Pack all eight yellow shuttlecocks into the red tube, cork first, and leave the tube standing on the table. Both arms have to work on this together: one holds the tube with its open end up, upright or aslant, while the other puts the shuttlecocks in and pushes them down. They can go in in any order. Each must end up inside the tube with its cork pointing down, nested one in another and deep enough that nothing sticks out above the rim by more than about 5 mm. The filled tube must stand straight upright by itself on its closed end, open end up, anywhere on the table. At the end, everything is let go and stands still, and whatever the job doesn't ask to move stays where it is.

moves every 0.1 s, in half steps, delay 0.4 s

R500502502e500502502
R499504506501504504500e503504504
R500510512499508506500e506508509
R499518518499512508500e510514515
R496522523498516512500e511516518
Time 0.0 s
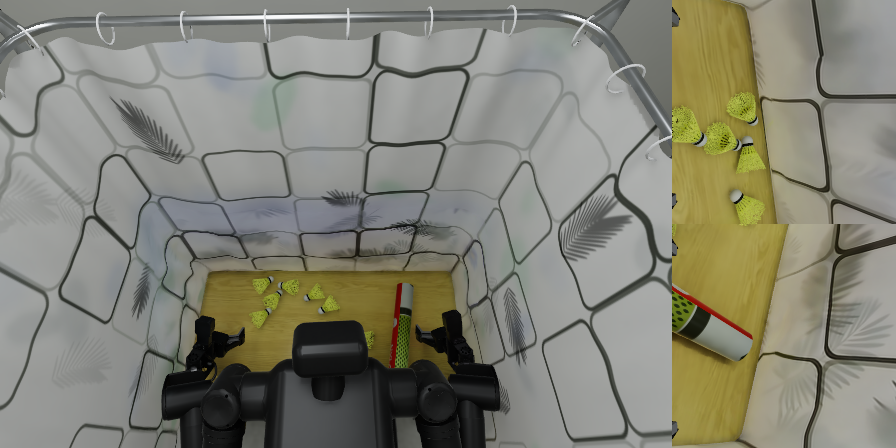C558 R576802344477560577596500529107e573767220 L414801342520558579597498477107e426771219

R494530523496518515500e514520522
R492534524494518513500e514522526
R487542520490518514500e517524530
R485546519486518514500e519524533
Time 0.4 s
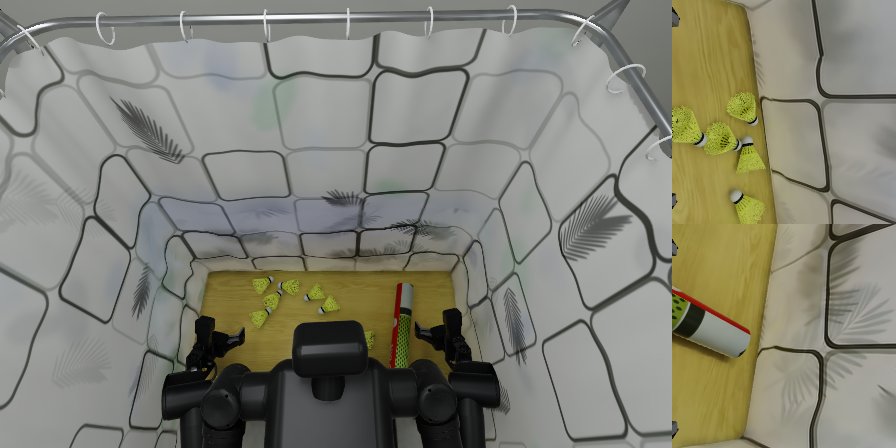C558 R576804347479559578597505522107e575769222 L414801342519558579597498477107e426771219

R482550515484518515500e520524535
R477550510482516511500e520524535
R474552502477512510500e518522538
R471550496477510508500e518522538
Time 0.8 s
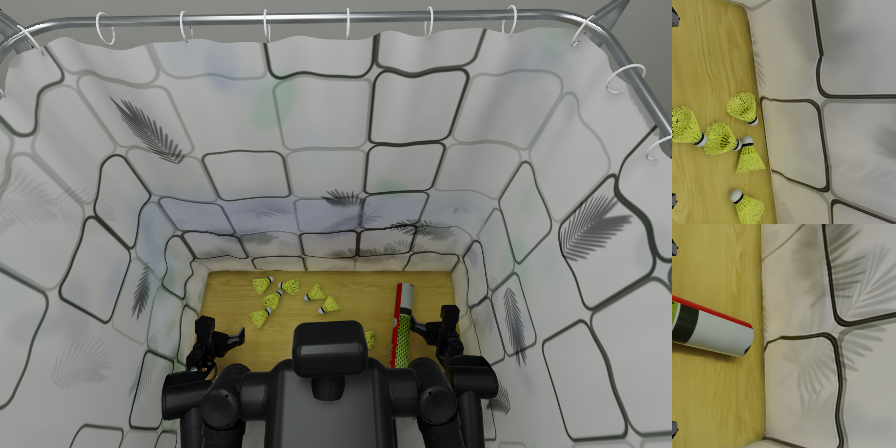C558 R575812351485562577599516507107e577773227 L414801342519558579597498477107e426771219

R472546492476508504500e518518536
R471542486476504504500e518518536
R476536488478502501500e516516536
R479532485478502500500e515514532
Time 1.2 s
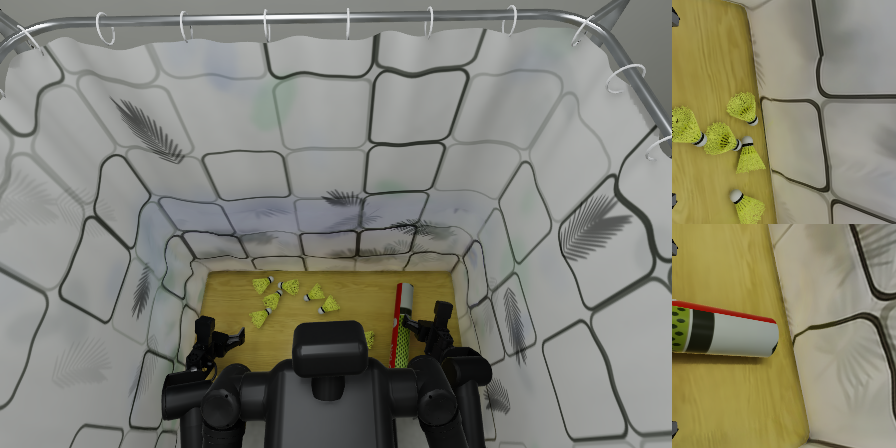C558 R571821352488570570597523494107e581777233 L414801342519558579597498477107e426771219

R481526485479500497500e515512530
R486520486483498497500e512508524
R488514488488496498500e509506519
R492510489491496497500e506504513
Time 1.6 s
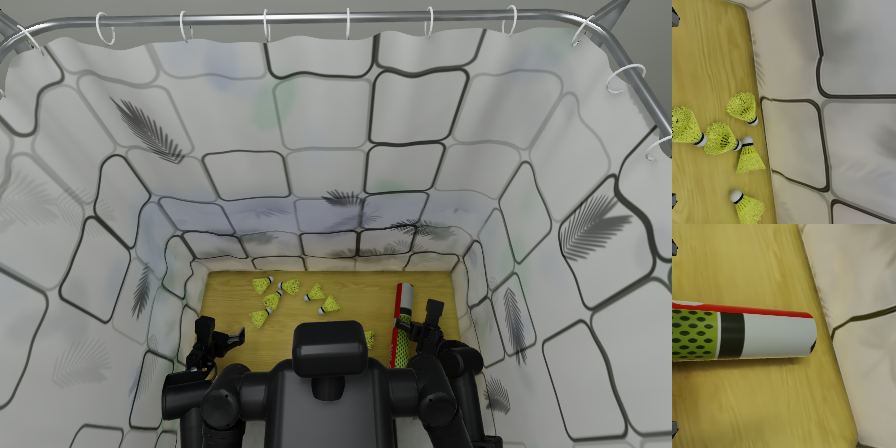C558 R566829349489581558596523485107e584780240 L414801342519558579597498477107e426771219

R497506494e503502508
R498504498e501502504
hold
hold
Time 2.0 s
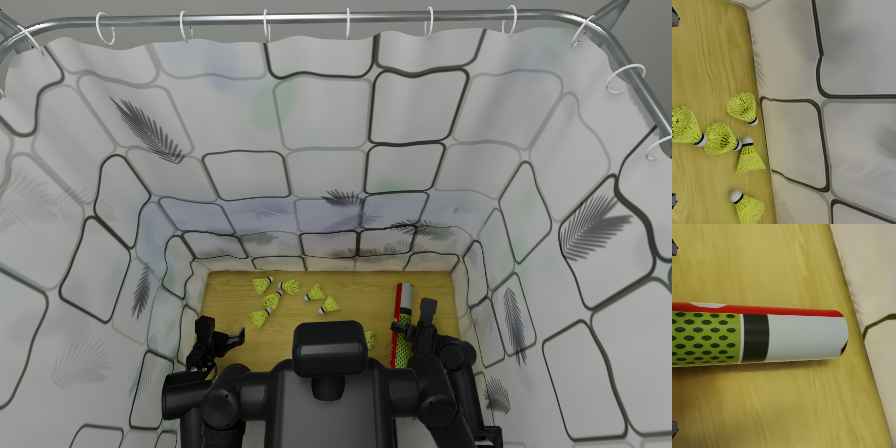C558 R563834346491588547597519483107e587782245 L414801342519558579597498477107e426771219

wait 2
L505508505498504498500e495506507
L521528519495514497500e480524527
L544554536491526495500e462544555
L564574548483536495500e446558581
L572586555477544498500e434562608
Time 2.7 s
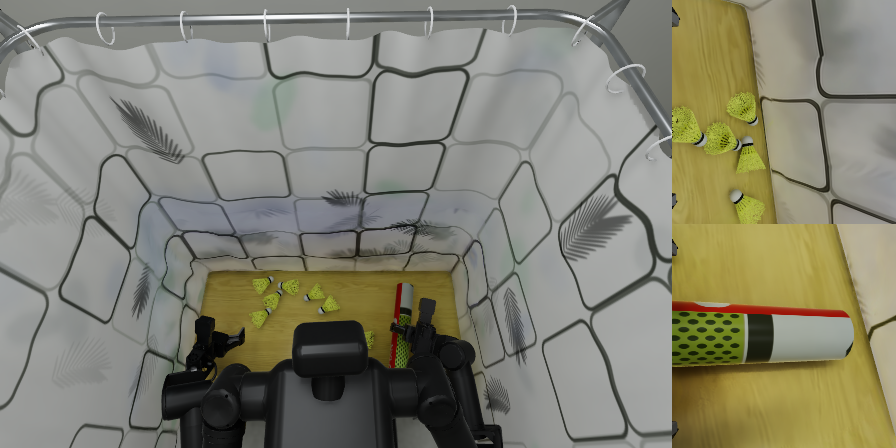C558 R563834345491589546597518484107e587782246 L414801342519558579597498477107e426771219

L566588556472550504500e427554627
L546586547468548513500e426540635
L519574542467542521500e430520633
L491562534468532527500e436504622
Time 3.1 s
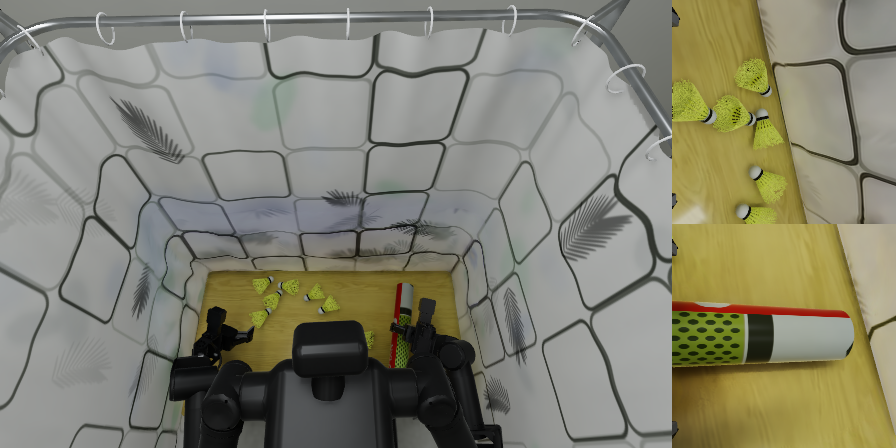C558 R563835345491589546597518484107e587782246 L423814348536565567591493459107e417780231

L468546529472524531500e446492604
L463528522480516525500e460486577
L472514513488508516500e475490547
L487506506495502507500e491494518
